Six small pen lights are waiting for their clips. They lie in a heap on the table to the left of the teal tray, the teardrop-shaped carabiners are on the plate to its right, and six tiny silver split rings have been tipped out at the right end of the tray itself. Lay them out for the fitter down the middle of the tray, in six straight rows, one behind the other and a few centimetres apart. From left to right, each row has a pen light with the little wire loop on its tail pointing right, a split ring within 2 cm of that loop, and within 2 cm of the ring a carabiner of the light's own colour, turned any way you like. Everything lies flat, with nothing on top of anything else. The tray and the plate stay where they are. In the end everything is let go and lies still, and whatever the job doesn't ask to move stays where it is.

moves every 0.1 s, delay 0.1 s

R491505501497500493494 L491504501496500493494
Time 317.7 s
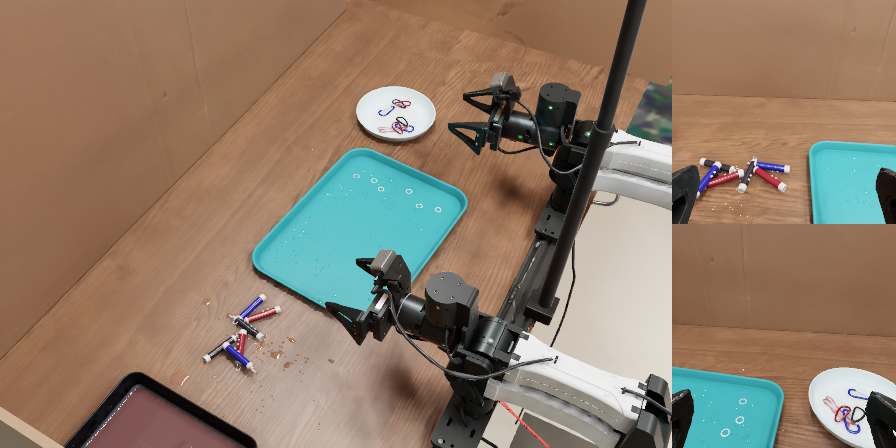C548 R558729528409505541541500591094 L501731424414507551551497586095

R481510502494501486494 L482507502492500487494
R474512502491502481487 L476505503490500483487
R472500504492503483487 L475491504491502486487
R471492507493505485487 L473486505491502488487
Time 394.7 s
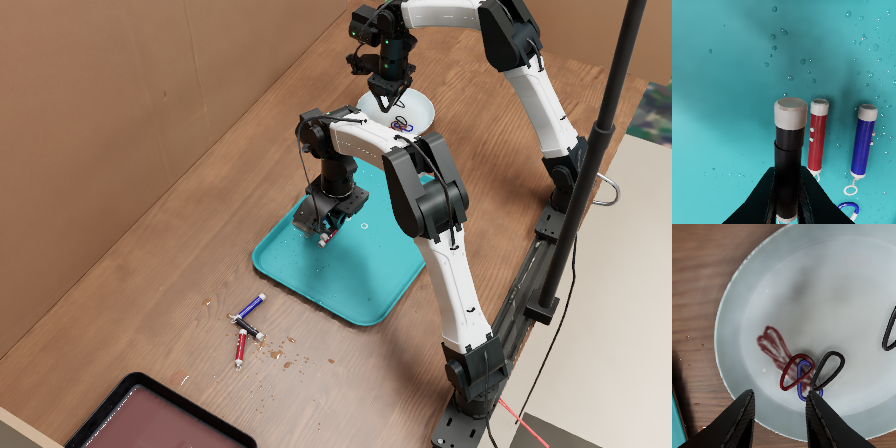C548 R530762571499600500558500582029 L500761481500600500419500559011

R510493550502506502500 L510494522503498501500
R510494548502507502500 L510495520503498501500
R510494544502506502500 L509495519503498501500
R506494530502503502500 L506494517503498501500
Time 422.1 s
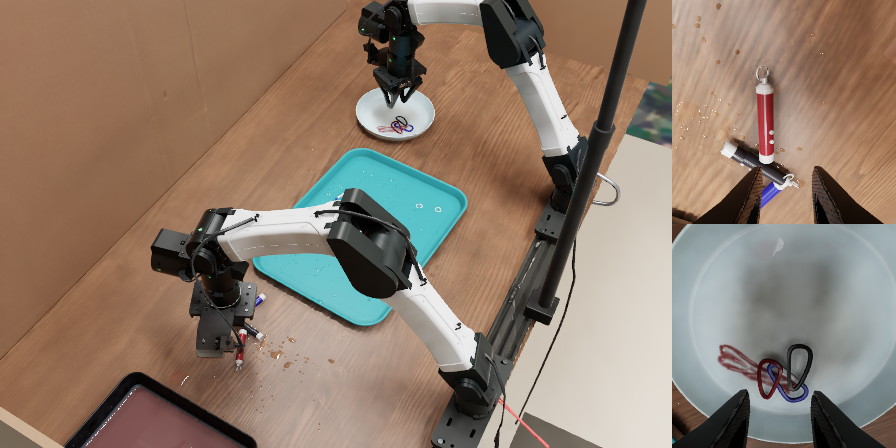C548 R534764574501600500585500553035 L453762421498600502400498504027

R501503511500506501500 L506509498499500498500
R501502509501505502500 L509511497499500497500
R501502509501505502500 L510513497498500496500
R504504506500505501500 L511514497498500496500
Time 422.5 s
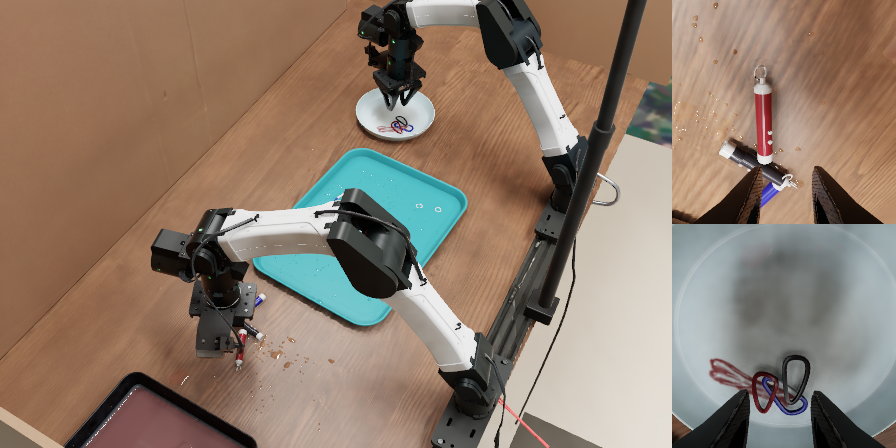C548 R534766575500600500586500550035 L453763421498600502400498504027

R507507503499505499500 L511515497498500496500
R508508502498504499500 L511515496498500496500
R506506504499504499500 L510513497498500497500
R505505504499503500500 L508511497499500497500
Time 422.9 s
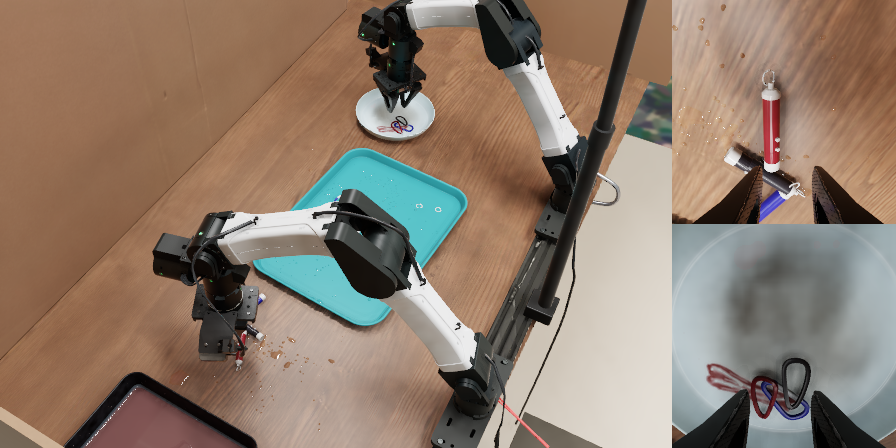C548 R535768574501600499588499548035 L454765421500600501400500504027

R505503505 L508509497
R505502505 L507508498
R505502505 L507508498
R504501505 L507508498
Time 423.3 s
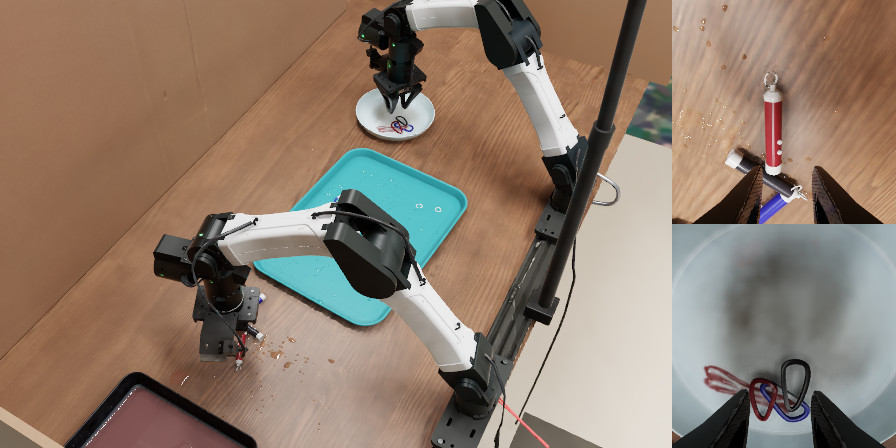C548 R535768575501600499588499547035 L454765421500600501400500504027

R503501504 L506507498
R502501502 L503504499
hold
hold
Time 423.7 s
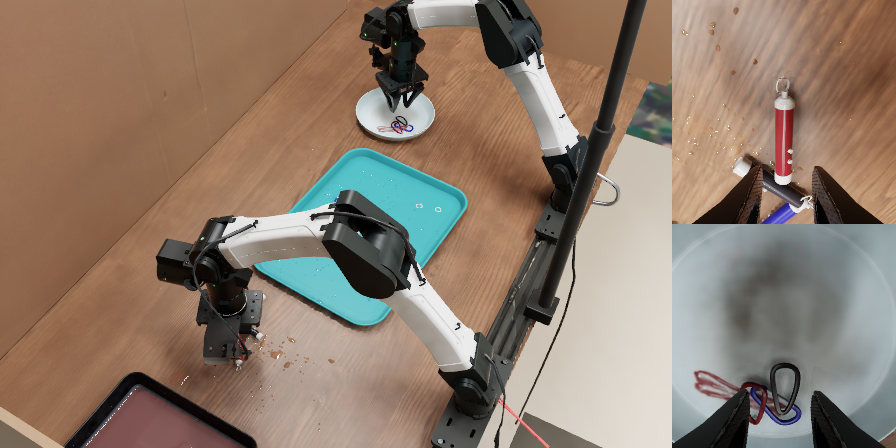C548 R536769576501600499589499546035 L456767420502600500400502504027

hold
R502506500 L501508499
R503511500500501500500 L502514499499501500500
R504511499 L504514498
R503510499 L503513498
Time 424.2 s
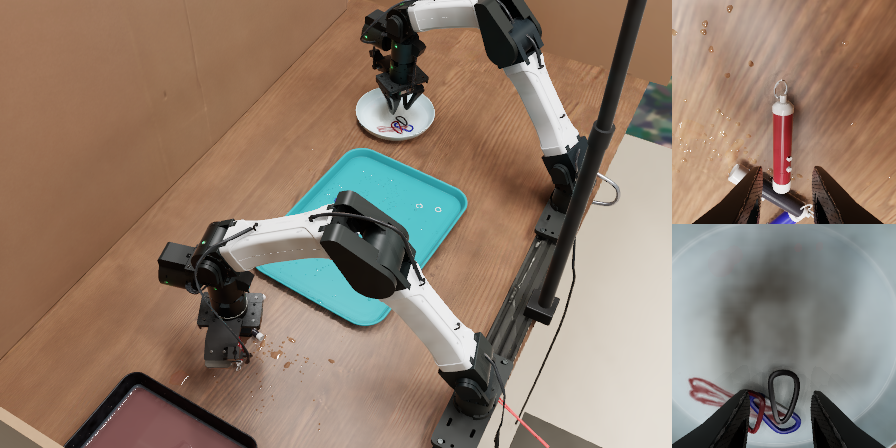C548 R537771576501600499589499545035 L456770420502600500400502504027

R501509499 L501511499
R501509499 L501510499
R501507498 L501508499
R501507499 L501508499
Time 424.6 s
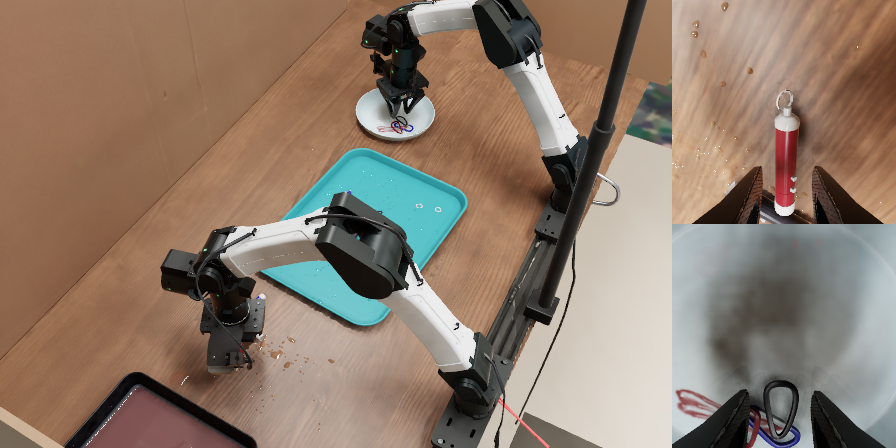C548 R537774576501600499589499545035 L456774420502600500400502504027

R501506499 L500508499
R501507499 L501509498
R501506499 L501507498
R501504499 L501504499
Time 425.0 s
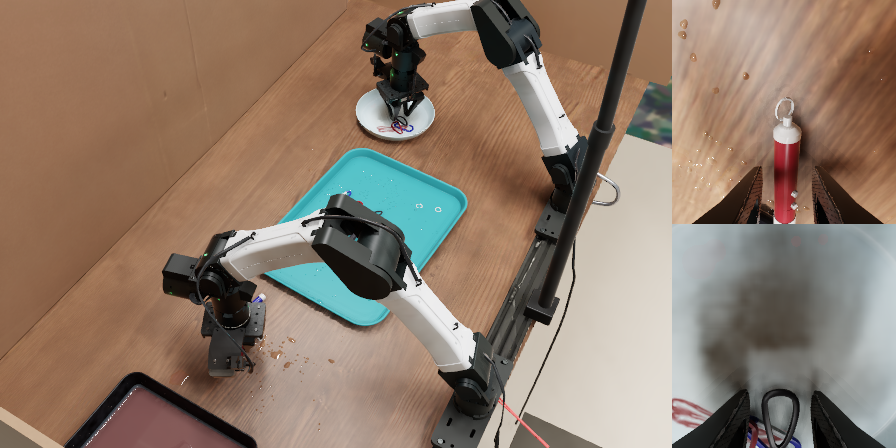C548 R537775576501600499589500545035 L457776420502600500400502504027

R501503499
R501503499
R501503499
R501503499
R501503499
R501503499
R501503499
R501503499
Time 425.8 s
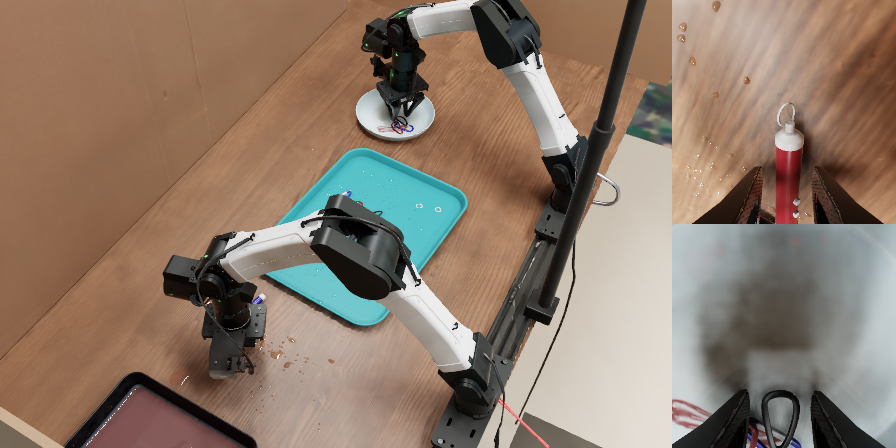C548 R537775576501600499589500545035 L457777420502600500400502504027

R501503498
R501503499
R501503499500501499494 L500500500501501500494
R501503499500501499494 L500500500501500500494
R501503498500500499487 L500500500500500500487
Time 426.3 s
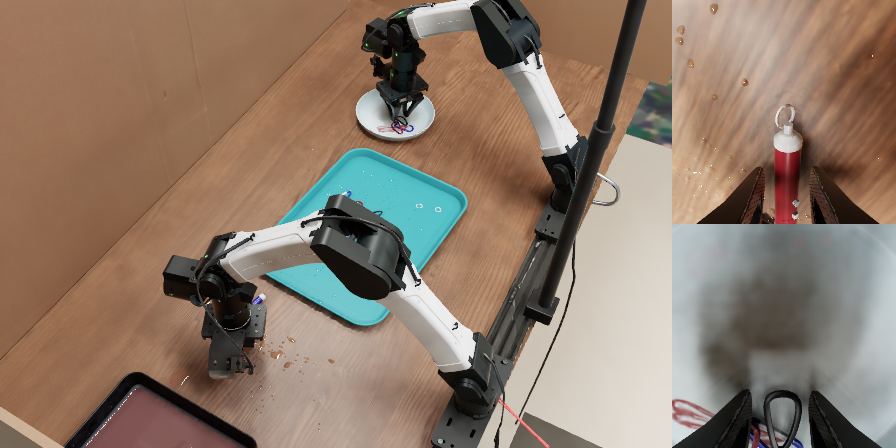C548 R536776576500600498589501545030 L457777420502600500400502505022

R502503499500500498487 L500499500500500500488
R503503499500500498488 L500499500500500500492
R504503499500500498493
R504503499500500497494
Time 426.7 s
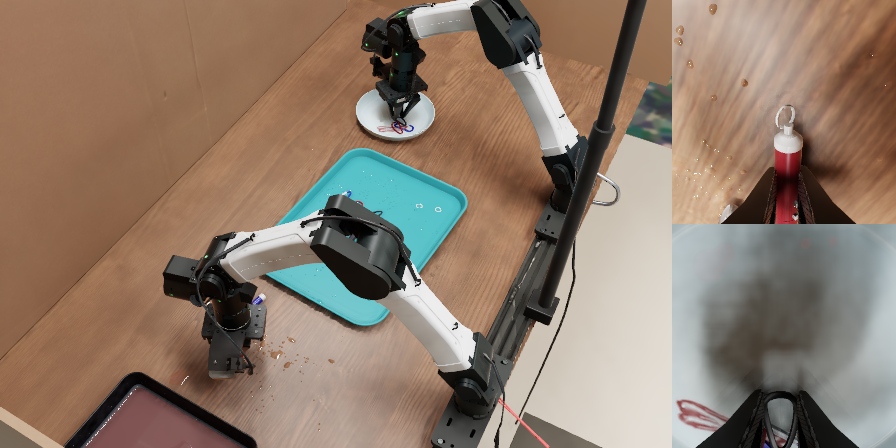C548 R536776576499600498590502544019 L457777420502600500400502505012

R504503499500500497494
R503498500501500498504
R501495501502500499500
R500492502502500500500
R500491502
R500488503503499501500
R499485504504499502500
R499483504504499502500
R499482503504499502500
R499482503504499502500
R499482503504499502500
R498482503504499502500
R498482503504499502500
R498482503504499502500
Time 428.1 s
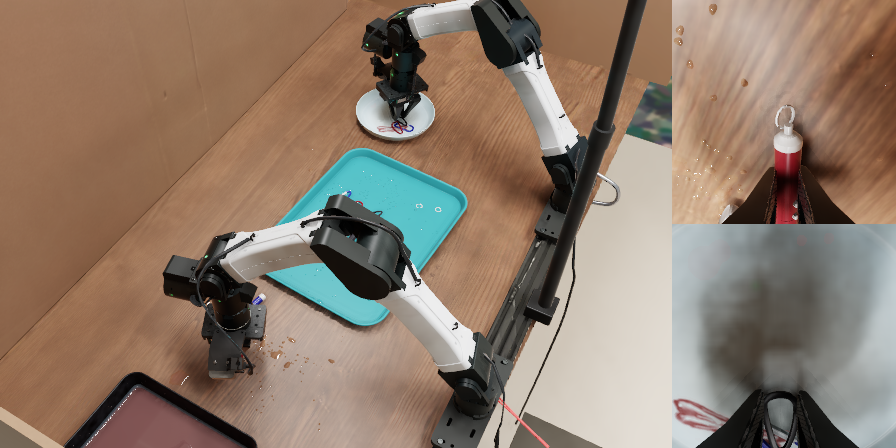C548 R536775576500600499590501544019 L457777420502600500400502505012

R497482503503499503500
R494483503503499504500
R494485503502500504500
R495491501
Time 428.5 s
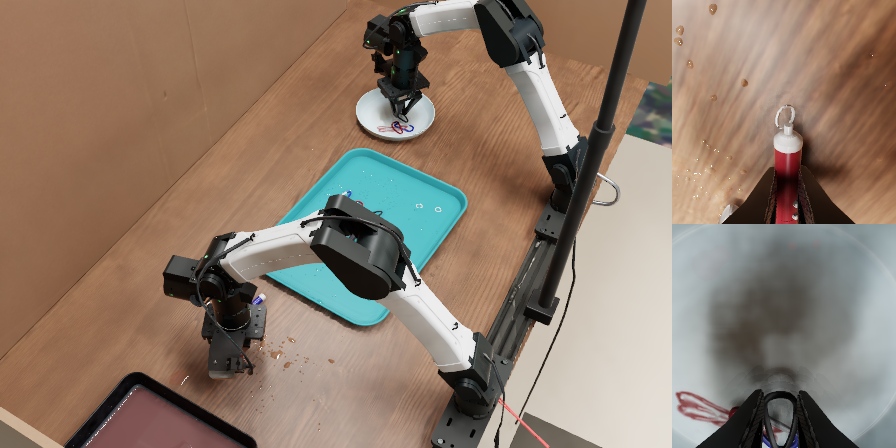C548 R536772577498600502590501544019 L457777420502600500400502505012

R496497501
R497498501
R496499501
R497499501
R497498501
R497499501
R498499501
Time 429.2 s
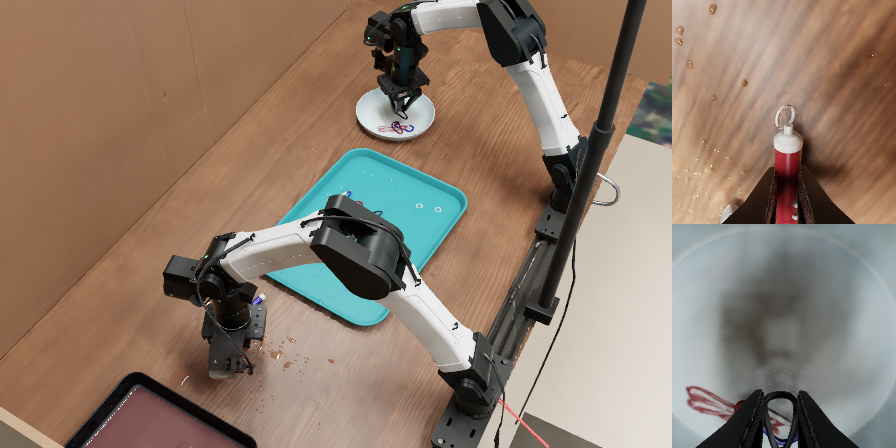C548 R536771577498600503590501544019 L457777420502600500400502505012

hold
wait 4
R494481501503495502500
R488461501506490505500
R486463490507482505500
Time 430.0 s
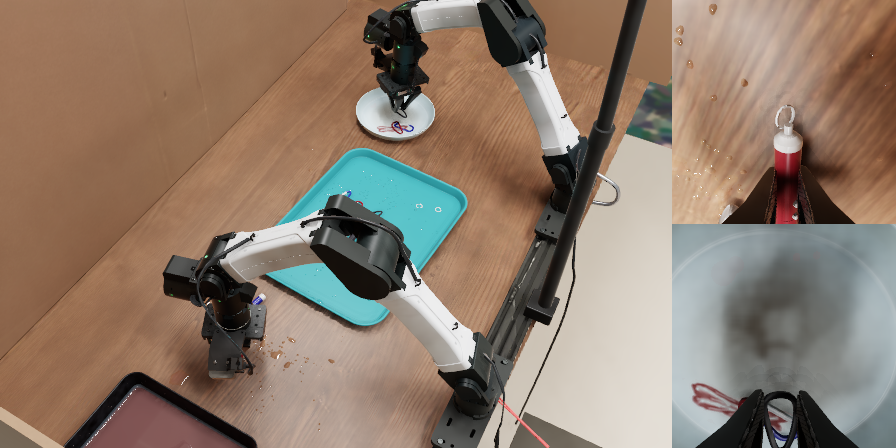C548 R535768577497600503589501546019 L457777420502600500400502505012

R487469477506476504500
R489484461504474500500
R494500451501475497500
R497508454500478496500
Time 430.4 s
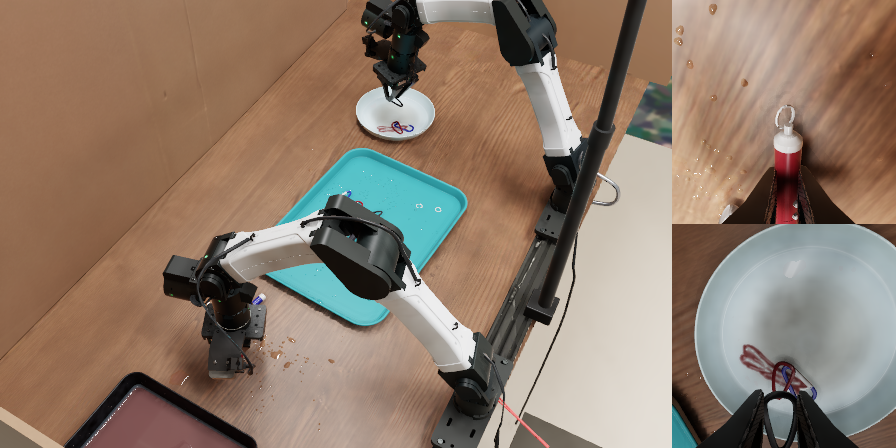C548 R530759568491599507576502565019 L457777420502600500400502505012

R498508455500479496500
R498505455501480497500
R497503453501480498500
R499502468501486499500
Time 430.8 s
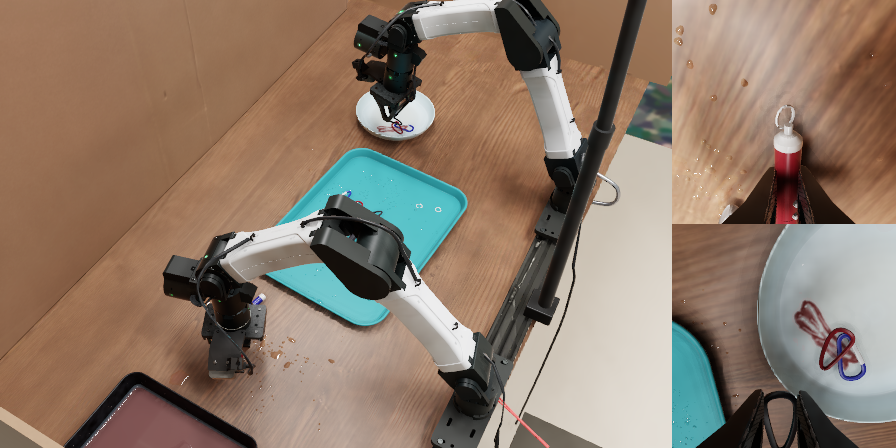C548 R528760554492600505561501579019 L457777420502600500400502505012

R500503468501486498500
R500504464501485498500
R499505456500482497500
R500504467501486498500
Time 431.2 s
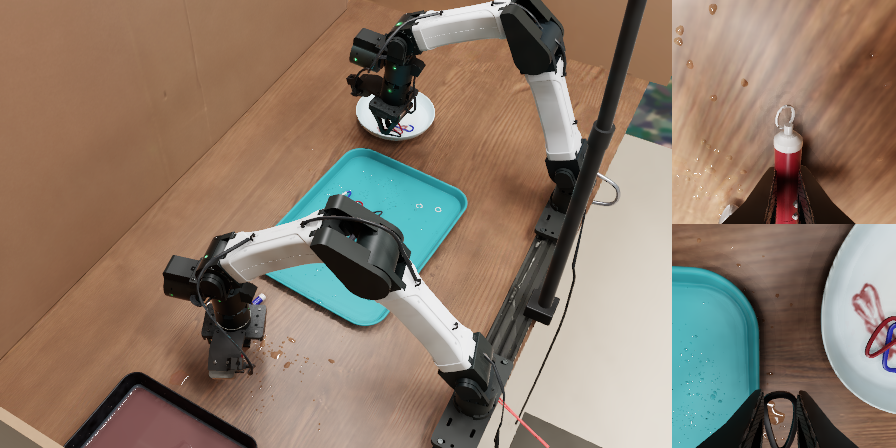C548 R526760543493600503549501587019 L457777420502600500400502505012

R501504468501486498500
R501504464501485498500
R499504456501483498500
R501504467501487498500
